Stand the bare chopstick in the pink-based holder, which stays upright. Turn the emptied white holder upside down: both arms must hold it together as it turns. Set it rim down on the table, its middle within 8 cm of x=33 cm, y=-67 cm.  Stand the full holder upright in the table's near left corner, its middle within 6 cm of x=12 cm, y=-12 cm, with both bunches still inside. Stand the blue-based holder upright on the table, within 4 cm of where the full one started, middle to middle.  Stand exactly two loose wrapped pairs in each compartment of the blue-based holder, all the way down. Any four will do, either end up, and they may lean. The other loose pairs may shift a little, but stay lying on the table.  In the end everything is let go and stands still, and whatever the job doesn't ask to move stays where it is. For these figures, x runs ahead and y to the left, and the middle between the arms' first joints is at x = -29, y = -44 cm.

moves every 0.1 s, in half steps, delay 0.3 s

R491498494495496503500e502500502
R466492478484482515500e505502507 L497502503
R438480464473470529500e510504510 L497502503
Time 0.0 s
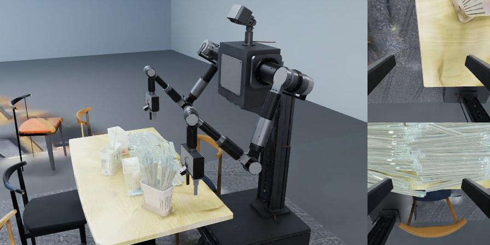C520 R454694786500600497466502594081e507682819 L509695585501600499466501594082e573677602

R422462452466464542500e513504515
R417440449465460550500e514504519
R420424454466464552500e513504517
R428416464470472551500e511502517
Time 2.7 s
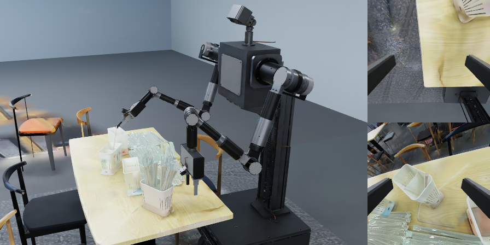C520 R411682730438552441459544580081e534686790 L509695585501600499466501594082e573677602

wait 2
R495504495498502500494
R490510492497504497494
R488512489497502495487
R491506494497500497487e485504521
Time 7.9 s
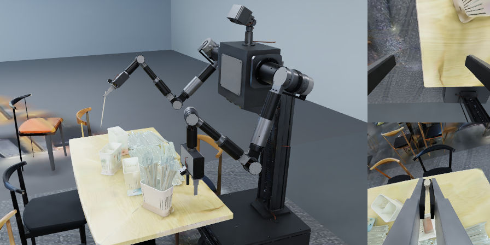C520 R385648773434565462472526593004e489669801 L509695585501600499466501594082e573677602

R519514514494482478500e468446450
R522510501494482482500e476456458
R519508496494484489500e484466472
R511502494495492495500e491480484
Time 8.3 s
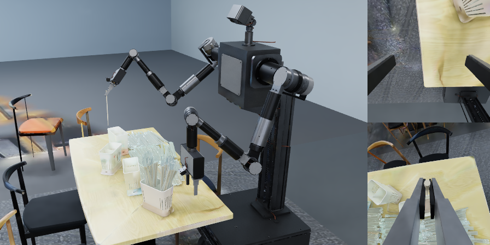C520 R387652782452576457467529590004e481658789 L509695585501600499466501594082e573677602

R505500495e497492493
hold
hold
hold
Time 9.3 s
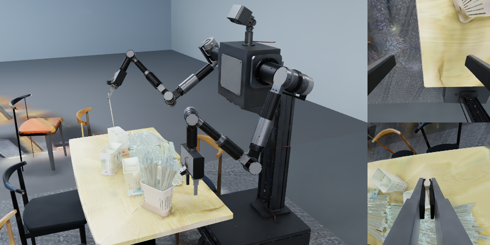C520 R389663780458577452462534586004e483658784 L509695585501600499466501594082e573677602

R504514499
hold
hold
hold
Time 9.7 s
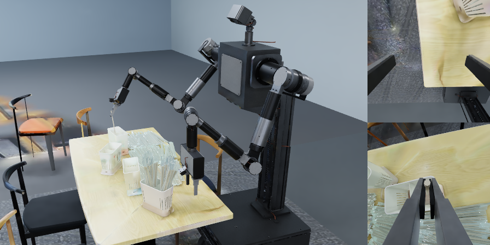C520 R392682778460578451462534586004e494668785 L509695585501600499466501594082e573677602

R500498500500498500517
R500500500500498500517
hold
hold
hold
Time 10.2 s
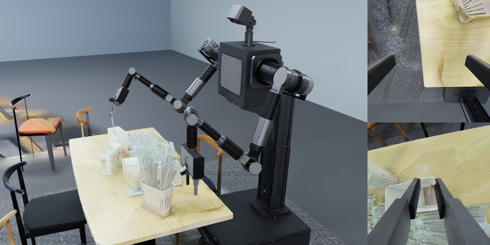C520 R392681777460577451461534586020e493668785 L509695585501600499466501594082e573677602

hold
R502488500500500500540
R502476502500500500540
R500472502500502500534
R500470502500502500522
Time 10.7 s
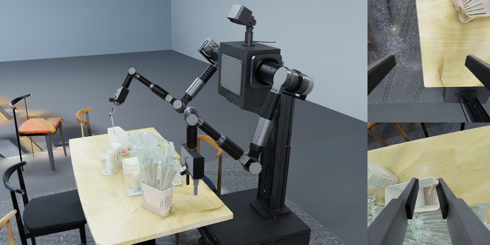C520 R393681777461578451461534585047e493667785 L509695585501600499466501594082e573677602

R502472502
R502472502
R500472502
R500472502
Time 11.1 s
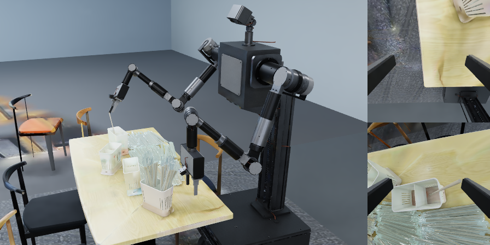C520 R393675778460578451462535586081e490665785 L509695585501600499466501594082e573677602

R500482502
R500494502
hold
hold
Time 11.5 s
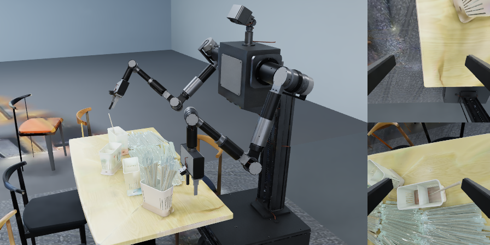C520 R393669778460577451461534586081e488664785 L509695585501600499466501594082e573677602

hold
R498504483503492503500e502502500
R495516439508472512500e511512505
R498536387513450523500e523524509
R515560346516434528500e532532511
R540584327514426528500e538534514
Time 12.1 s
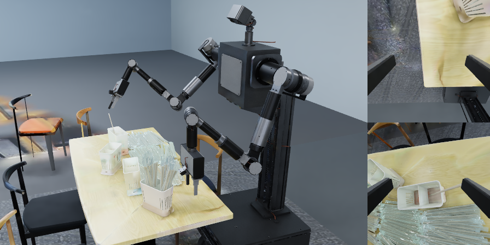C520 R392670772461577449452530582081e490665786 L509695585501600499466501594082e573677602

R562602329511428523500e539534517
R573606352508438518500e535530516
R571592391505452513500e530524515
R549560437503472507500e518514510
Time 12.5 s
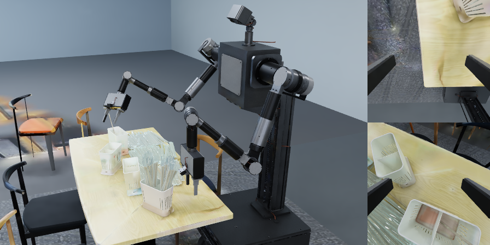C520 R399686736474575439412507546081e496671788 L509695585501600499466501594082e573677602

R519526478502490500500e505504503
R502506498
hold
hold
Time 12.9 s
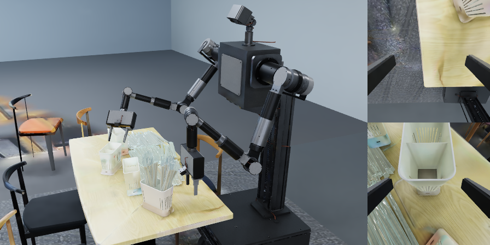C520 R409700720485575436403501524081e501675790 L509695585501600499466501594082e573677602

hold
R498508491
R495516485
R496518483
R496518483
R498520483
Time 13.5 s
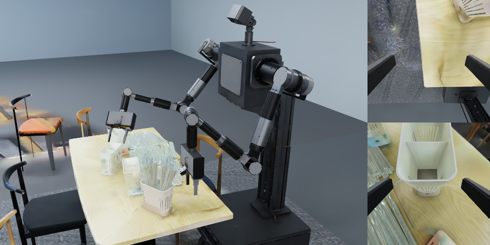C520 R408701719485575436403501524081e501675790 L509695585501600499466501594082e573677602

R498522481
R498518483
R497516485
R497518485
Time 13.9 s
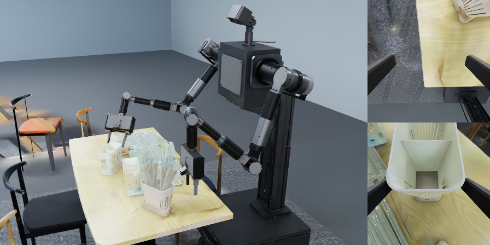C520 R407705715485575436403501524081e501674788 L509695585501600499466501594082e573677602

R497516485
R499514487
R499512487
R500510492
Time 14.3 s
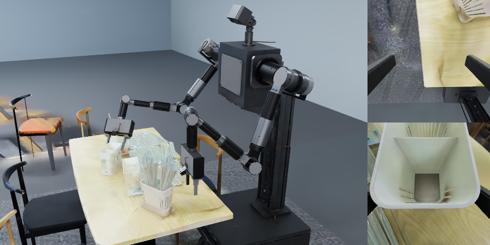C520 R407709712485575436403501524081e501674787 L509695585501600499466501594082e573677602

R499506494
R499502496500498500460
R500500498500498500460
R500500500500500500460
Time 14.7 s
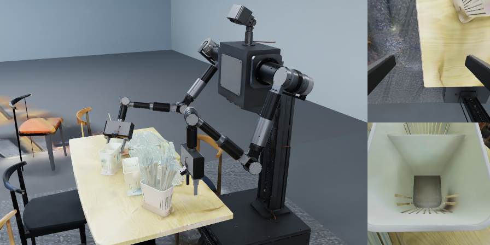C520 R406711710485575436403501524081e500673786 L509695585501600499466501594082e573677602

R500500500500500500460
R500500500500500500460
R500488500
R500476500
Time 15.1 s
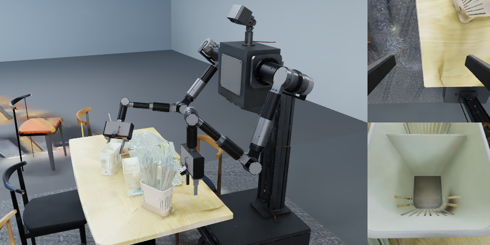C520 R406711710485575436403501524073e500673786 L509695585501600499466501594082e573677602

R500472500
R500472500
R498472500
R498484500
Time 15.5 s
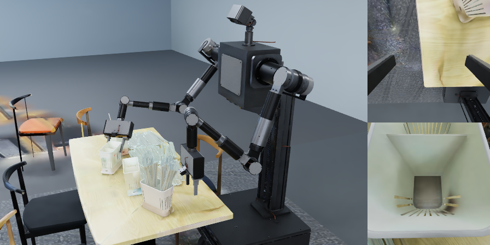C520 R407708710485576436403501523073e499673786 L509695585501600499466501594082e573677602

R500496500
hold
hold
hold
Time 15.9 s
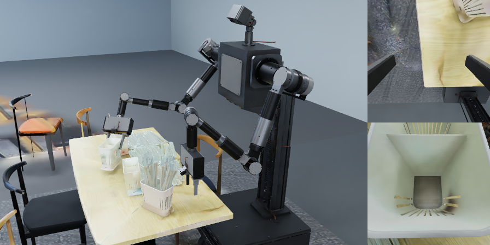C520 R406704710485576436403501523073e499672785 L509695585501600499466501594082e573676601

L500482500502508500500e492492492
L504436499504530501500e472474469
L512388490504550501500e452452447
L520366484504560501500e444438437
L523378480500556500500e451438442
L518420483498536502500e469456463
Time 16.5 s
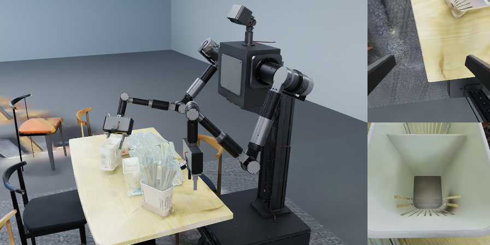C520 R406704710485576436403501523073e499672785 L510682585502600502488498599082e569672597

L506468491500512502500e489482485
L500494498
hold
hold
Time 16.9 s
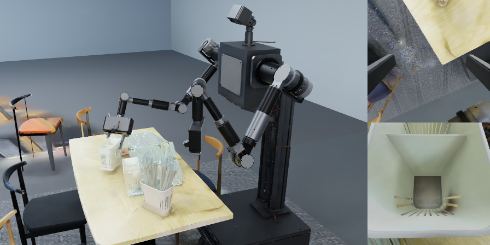C520 R406704710485576436403501523073e499672785 L514664582502600502517498599082e561663588

hold
L489496504500502502500e497496497
L460486516498508510500e488486491
L423472534496514518500e477472485
L395460557497520524500e466458478
L382450581498526526500e458446475
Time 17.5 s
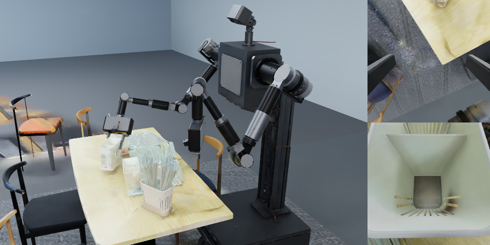C520 R406704710485576436403501523073e499672785 L510663583498600502519499598082e559660587

L383444604498528526500e455434472
L389444623502528527500e453426471
L407450635506528522500e457422474
L429460640507528516500e458418477
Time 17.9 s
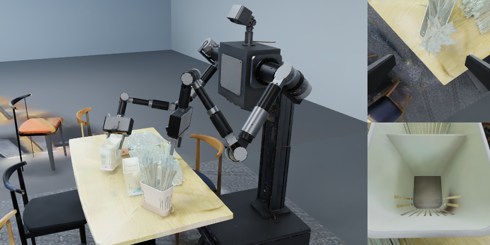C520 R406704710485576436403501523073e499672785 L485653601478598503536505593082e552650582

L450474634508524512500e464420478
L469486622508518508500e471426481
L483496605507516504500e477432485
L493502580506512501500e482442488
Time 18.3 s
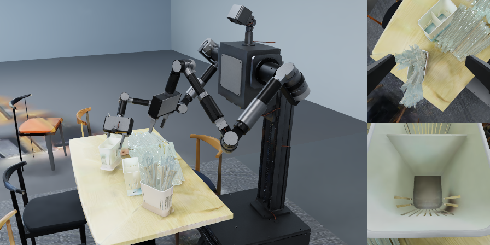C520 R406704710485576436403501523073e499672785 L468644632467593516554505584082e543634577

L499504553504506499500e490458492
L502504529e495476495
L500502510e498490498
hold
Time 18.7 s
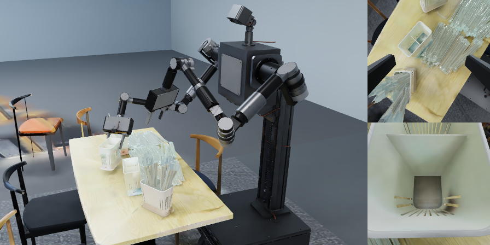C520 R406704710485576436403501523073e499672785 L465644651467591524561501579082e539622575

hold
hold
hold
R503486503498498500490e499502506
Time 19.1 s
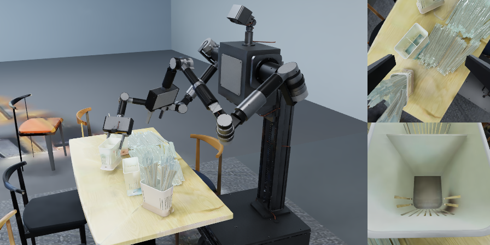C520 R406704710485576436403501523073e498672786 L465645653467591524561501579082e538619574

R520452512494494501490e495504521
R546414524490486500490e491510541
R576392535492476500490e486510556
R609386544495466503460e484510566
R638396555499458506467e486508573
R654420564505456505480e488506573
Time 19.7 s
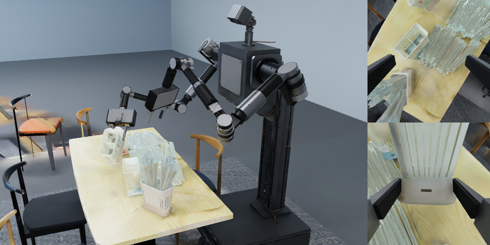C520 R417686714494571430401503511032e497673793 L465645653467591524561501579082e538619574

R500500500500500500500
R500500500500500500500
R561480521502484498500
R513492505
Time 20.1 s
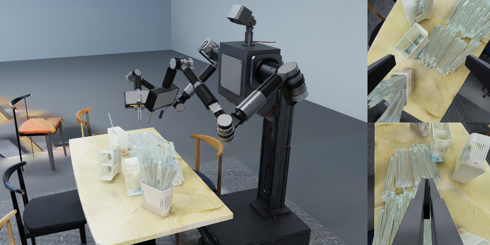C520 R435672721505570429400500494000e495675805 L465645653467591524561501579082e538619574

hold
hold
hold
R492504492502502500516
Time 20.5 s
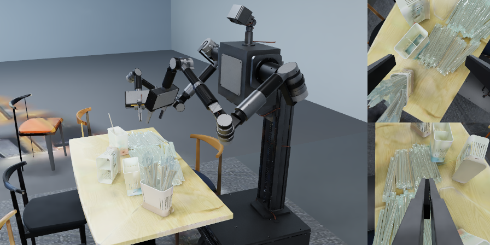C520 R443670723511571430401501486000e494675805 L465645653467591524561501579082e538619574

R485508484504504501516
R484508480504504499505
R484510480504504499500
R484510480504504501500
R484508480504504501500
R484508480504504501500
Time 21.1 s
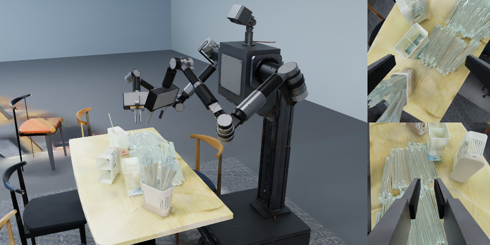C520 R439672719508573432401502490015e493674803 L465645653467591524561501579082e538619574

R487506485502504500500
R487508485502504498517
R486510481504504499517
R484508480504504501500
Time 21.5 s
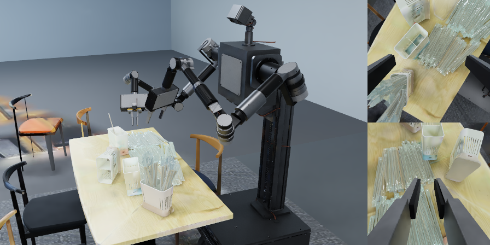C520 R436674716506575434400501493015e492672800 L465645653467591524561501579082e538619574

R484508480504504501500
R484508480504506499500
R484508480502506498500
R484510480502504500500
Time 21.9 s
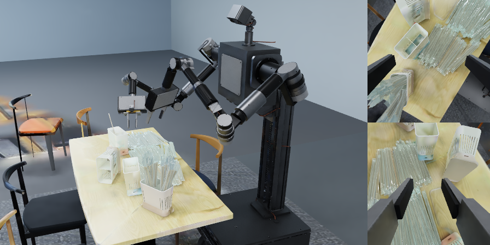C520 R432676711503577436400502497032e490671798 L465645653467591524561501579082e538619574

R487508483504502501500
R487506483504504501516
R485508482504506501516
R486510481
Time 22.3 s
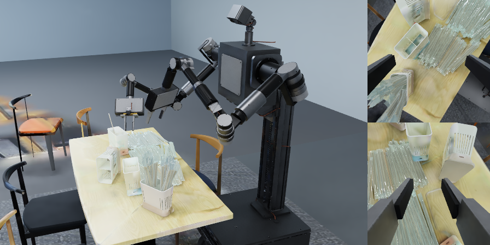C520 R429678708501578438400502500032e489669795 L465645653467591524561501579082e538619574

R484508480502504498500
R484508480504506499500
R484508480504504501500
R484508480504504501500
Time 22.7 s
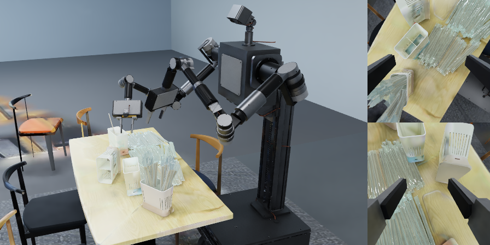C520 R425680704499580440400502504048e488667792 L465645653467591524561501579082e538619574

R487508483
R487508483502504498517
R483508482504506499517
R484508480504504501500
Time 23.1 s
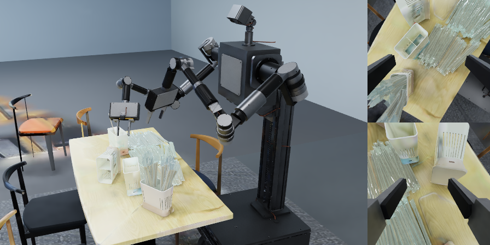C520 R422682699497581442400502507048e486665788 L465645653467591524561501579082e538619574

R484508480504504501500
R484508480504504501500
R484508480504504501500
R486508481504504499500
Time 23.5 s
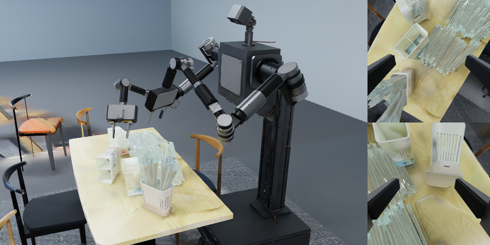C520 R418685696495583445401501512065e485662785 L465645653467591524561501579082e538619574

R487506483
R489506485502504500516
R488506487502504500516
R490506488502502500500
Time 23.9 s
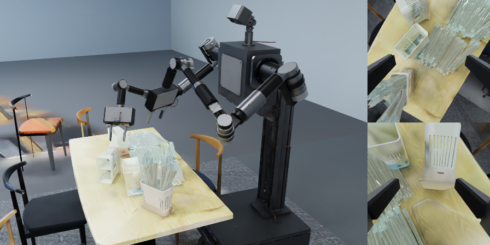C520 R415686692494585447401501514065e483659782 L465645653467591524561501579082e538619574

R490504488502504500500e503490478
R492504488e503490478
R494504489502502498500
R494504490
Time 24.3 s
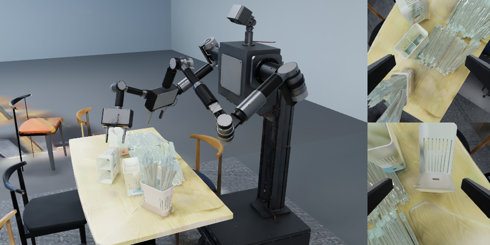C520 R412688689491586449402500518081e482657779 L465645653467591524561501579082e538619574

R492500490
R493502494502502500500
R495502495
R495502493
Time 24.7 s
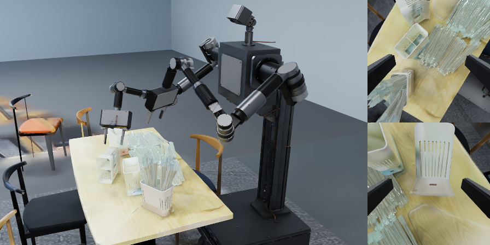C520 R411689687491586450402501519081e482655776 L465645653467591524561501579082e538619574

R495502495
R497502495502502500500
R497502495
R497500495
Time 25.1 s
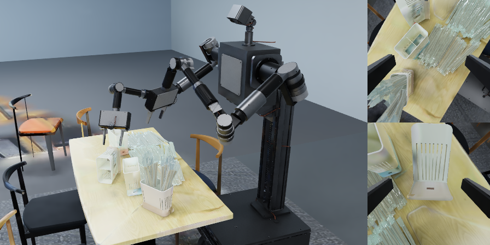C520 R410689686491587451402501520081e482654775 L465645653467591524561501579082e538619574

R497500497
R498502498
R498502498e506498489
R497502495500502500500e505496487
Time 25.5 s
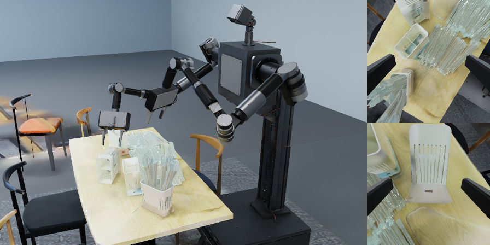C520 R409690685490587452402501521081e482653774 L465645653467591524561501579082e538619574

R499500494
R498502498
R497502497
R497500495502500500500
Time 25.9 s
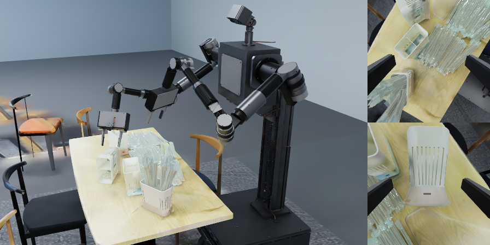C520 R408690684490587452402500521081e482652773 L465645653467591524561501579082e538619574

R497500495
hold
hold
hold
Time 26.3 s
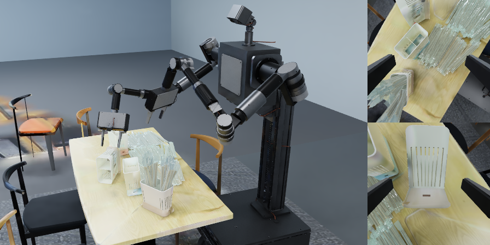C520 R408690683490587452402500521081e482652772 L465645653467591524561501579082e538619574

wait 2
R499510494
R499522487
R499524487
R499522487
R499522487
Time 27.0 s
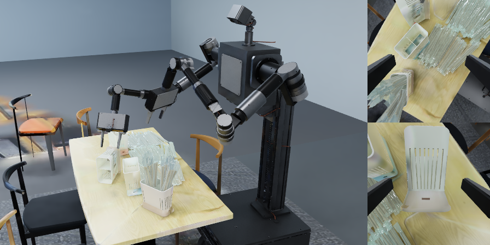C520 R407693682490587452402500522081e482651772 L465645653467591524561501579082e538619574

R499524487
R498522489
R498522489
R499522487
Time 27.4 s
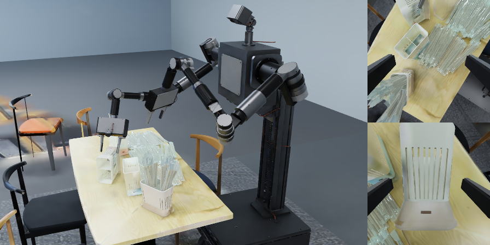C520 R407698679490587452402500522081e482651770 L465645653467591524561501579082e538619574

R499522487
R498520489
R499512494
R501508496
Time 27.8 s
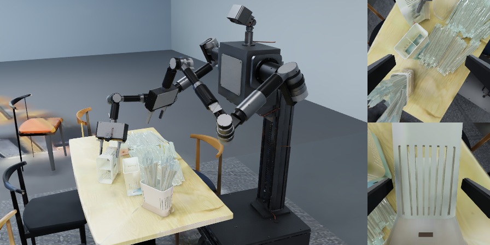C520 R406703677490587452402500522081e482650769 L465645653467591524561501579082e538619574

R498506498
R500502498500502500460
R500500500500502500460
R500500500500500500460
